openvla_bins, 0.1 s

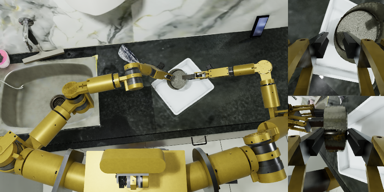R 229 -99 1258, -86 9 50, 50 -1 87, 43. L 138 -118 1291, 51 0 86, 75 49 -44, 29. Camera 1328, -1 -31 -95

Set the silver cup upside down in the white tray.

128 128 128 128 128 128 0 125 127 123 128 128 128 83
